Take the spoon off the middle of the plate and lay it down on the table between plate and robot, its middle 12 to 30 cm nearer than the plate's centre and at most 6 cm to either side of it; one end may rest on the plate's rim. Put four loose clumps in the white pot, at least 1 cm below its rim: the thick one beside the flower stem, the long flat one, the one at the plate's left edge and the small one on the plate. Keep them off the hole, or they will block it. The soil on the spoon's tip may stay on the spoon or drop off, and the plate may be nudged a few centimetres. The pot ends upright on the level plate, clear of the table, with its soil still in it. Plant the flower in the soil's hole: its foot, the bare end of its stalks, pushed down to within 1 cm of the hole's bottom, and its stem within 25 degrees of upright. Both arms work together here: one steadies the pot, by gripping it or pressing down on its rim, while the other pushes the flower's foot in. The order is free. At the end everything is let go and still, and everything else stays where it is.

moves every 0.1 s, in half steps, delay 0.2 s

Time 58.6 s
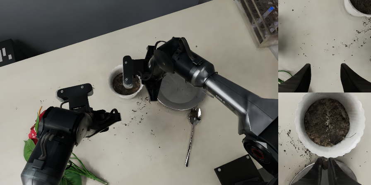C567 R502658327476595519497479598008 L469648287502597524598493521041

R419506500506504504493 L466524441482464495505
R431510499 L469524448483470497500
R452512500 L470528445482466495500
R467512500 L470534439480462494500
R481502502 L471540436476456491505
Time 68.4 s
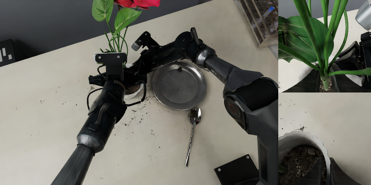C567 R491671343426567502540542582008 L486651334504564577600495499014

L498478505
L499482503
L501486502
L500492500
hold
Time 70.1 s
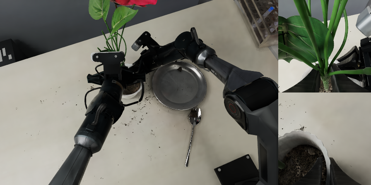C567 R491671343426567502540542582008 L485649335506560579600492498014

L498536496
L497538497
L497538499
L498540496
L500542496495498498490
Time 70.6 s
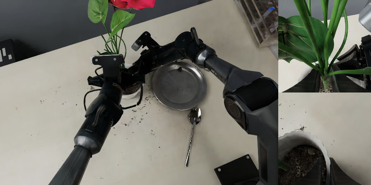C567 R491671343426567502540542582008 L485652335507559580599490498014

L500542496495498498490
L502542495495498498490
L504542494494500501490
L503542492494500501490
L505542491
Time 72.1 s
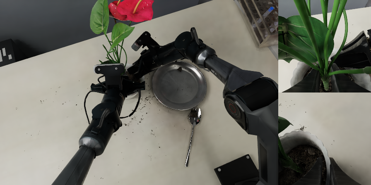C567 R491671343426567502540542582008 L486661334508558581599489499014

L506546489494498501490
L508548488494500501490
L509550487493500499490
L509552487493498499490
L511554486493498499490
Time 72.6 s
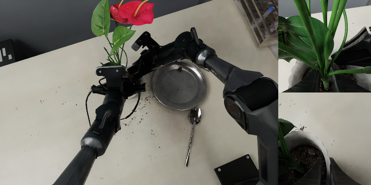C567 R491671343426567502540542582008 L486664334507558581599489499014

L510552484491500500490
L510548484491500500490
L510544484492500502490
L510544484491500500490
L510544484491500500490
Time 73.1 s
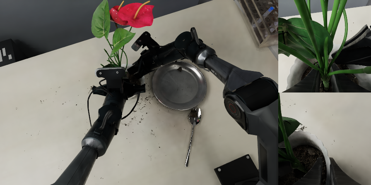C567 R491671343426567501540542582008 L486665334508557582599489498014

L510544484491500500490
L511540486491500500490
L510532489494500501490
L509522491
L509520491
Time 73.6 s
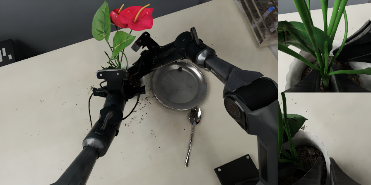C567 R491671343426567501539542582008 L486667333507558581599490499014

R502500504 L507520492
L507520492
L507520492
L507520492495500498490
L507520492495500498490
L507520492
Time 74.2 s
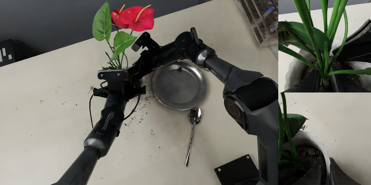C567 R491671343426567501539542582008 L486667333506558582600490499014

L507518492495502498490
L507518492495502498490
L507516492495502498515
L507512492495502498515
L506510493494500496511
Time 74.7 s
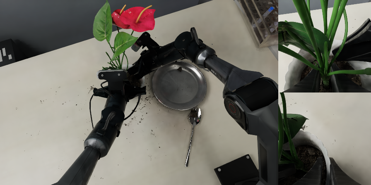C567 R491671343426567501539542582008 L486667333506558581600491499015

L492508497494496496500
L490502492496496495500
L487496486498496496500
L484482465498496496500
L478468448
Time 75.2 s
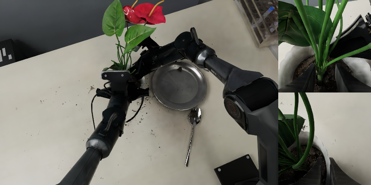C567 R491671342426568501539542582008 L489667331508559580599490497027

L473456436500490504500
L473450431502484508500
L471456452504484509500
R500494500 L468464453496480511500
R500486500 L466470450489478514500
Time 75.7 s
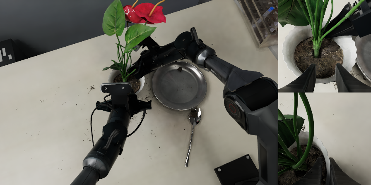C567 R491671343426567501540543581008 L491664318508562578600491497027

R507468501503500501493 L465472448485490507500
R514452502 L471470452489504494500
R538438502506504499493 L476470467495510489500
R556424498506508499493 L480468481499508489500
R548430495505504502493 L482464495503504492500
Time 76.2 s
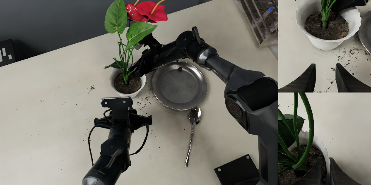C567 R493670344427568502543543579008 L489666304503572570600494501027

R556440496505506502493 L481462507506500495500
R564450495505506502493 L480462514507498497500
R562456491505506502493 L482462517510496498500
R567458493507508501493 L482460517511496499500
R572458493509508500493 L482460517508494498500
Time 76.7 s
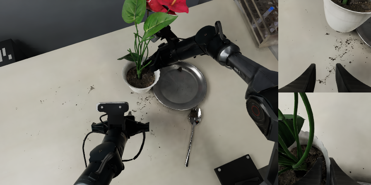C567 R506662345428569509551543575008 L489666300509574567599490497027

R566462496512508501493 L482460517509496500500
R571466501512508501493 L483466516507498501500
R573472501512510501493 L488476512506496499500
R567474502510510502493 L493488508
R567480502512510501493 L496496502
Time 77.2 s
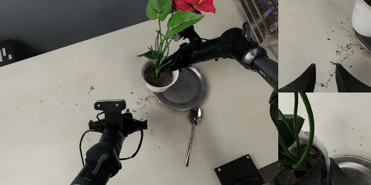C567 R523659344430570516558542570008 L487663302509572569599489498027

R560484501511508499493
R554486502511506499493
R538484502509504500493
R529486500510502502493
R520488500510502502493
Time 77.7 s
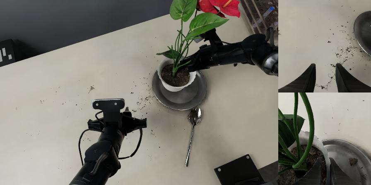C567 R537661345433571524565540565008 L487662303509571570599489499027

R515490500510500502493
R512490501509498500493
R509488500509498500493
R506486499507498501493
R502490499507498501493
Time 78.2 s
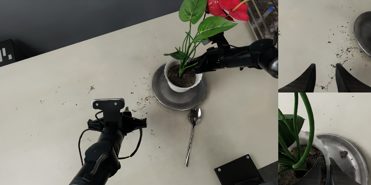C567 R543663345434570527568539563008 L487661303509571570599489499027

R500492500507498501493
R498494501508496503493
R496490500508496503493
R496488500505496502493
R493486499505496502493
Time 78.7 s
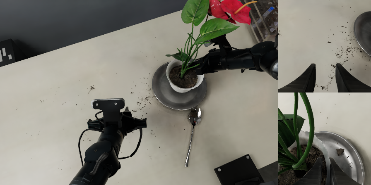C567 R544664345435570529568538562008 L487661303509571570599489499027

R493486499505496502493
R493486499505496502493
R493486499505494502493
R493488499504496500493
R495488498
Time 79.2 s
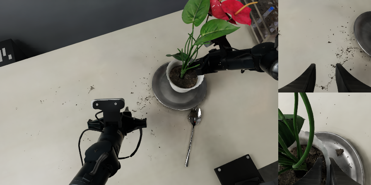C567 R544664345435570529568538562008 L487661303509571570599489499027

R495490498
R495492498
R495494498
R495496498
R497498497
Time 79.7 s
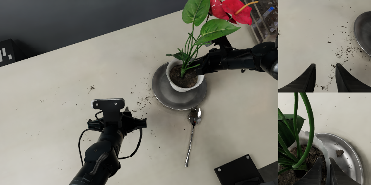C567 R544663345434569530568537563008 L487661303509571570599489499027

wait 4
R500508500
R500516500
R500526500
R500538500
R502544499
R505542502
R506534504
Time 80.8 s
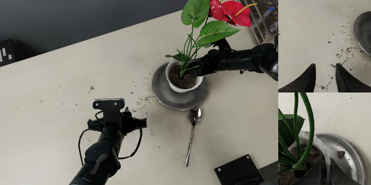C567 R543665345433568529566537565008 L487661303509571570599489499027

R506526504
R505522502497502499522
R504518500497502499522
R504516500497502499515
R505518497
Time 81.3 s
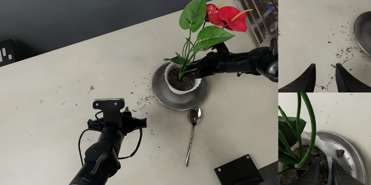C567 R543668345433568530566537565020 L487661303509571570599489499027

R505520497
R505518497
R505516497
R504510498
R504506498
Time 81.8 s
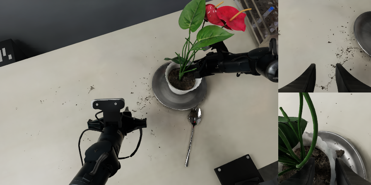C567 R543669345433568529566538565028 L487661303509571570599489499027

R504498500
R507494501
R511478506
R516464510
R521446517501502502500
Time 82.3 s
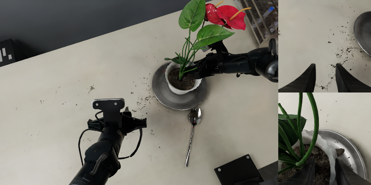C567 R543669345433569528566538565028 L487661303509571570599489499027

R523432520503502505500
R523442522506506513500
R523460522507508519500
R524474524507510525500
R522480525508510527500
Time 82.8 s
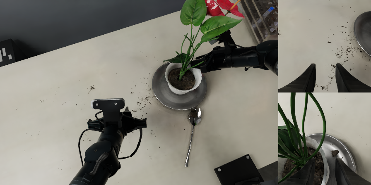C567 R548663347432567530567539563028 L487661303509571570599489499027

R522490525507510530500
R523494522506510528500
R523498520506510528500
R523500520506510528500
R525502521506510528500
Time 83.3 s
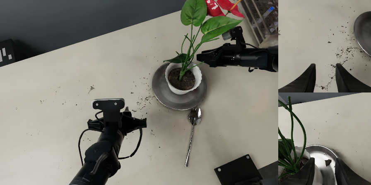C567 R553661353425554539565547560028 L487661303509571570599489499027

R528506522506510528500
R530508522505506520500
R526508519503502512500
R522504519503500507500
R519496518504500505500
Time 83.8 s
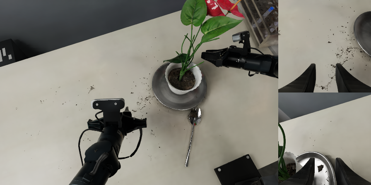C567 R558665357421542545561556556028 L487661303509571570599489499027

R516494515505498502500
R512494512
R512494512
R513496509
R513498509
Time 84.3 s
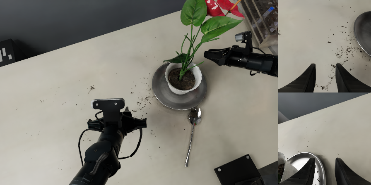C567 R561668359421541546561556556028 L487661303509571570599489499027

R510494507
R506490504
R503488503
R503486503
R503486503
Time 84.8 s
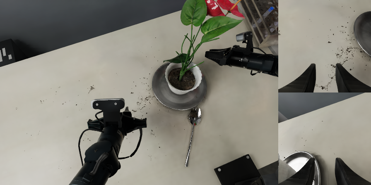C567 R563669360421541546561556556028 L487661303509571570599489499027

R503488503
R501494502
hold
hold
hold
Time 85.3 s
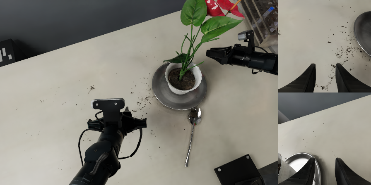C567 R563668361420539546560556557028 L487661303509571570599489499027

hold
hold
hold
hold
hold
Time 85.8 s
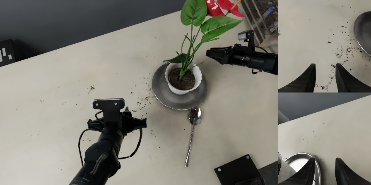C567 R563668361420539546560556557028 L487661303509571570599489499027

hold
hold
hold
hold
hold
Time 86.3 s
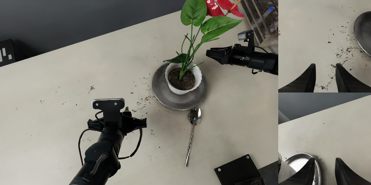C567 R563668361420539546560556557028 L487661303509571570599489499027

done
